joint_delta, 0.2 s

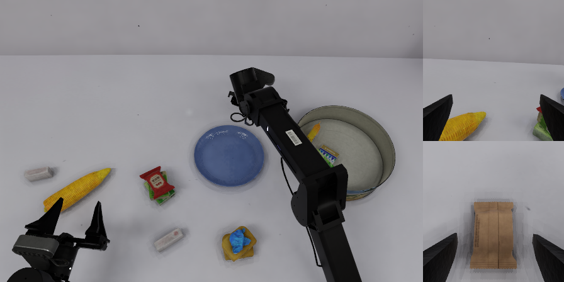R joints 22 152 143 -47 31 37, 608 -141 42, 64 -29 -71, -40 -92 0, 71. L joints -1 1 1 0 6 -5, 239 284 142, 99 -11 1, -11 -99 9, 88. Camera 16 -1 788, 52 1 -86, 2 -100 0

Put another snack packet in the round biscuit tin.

R491532516522493489501
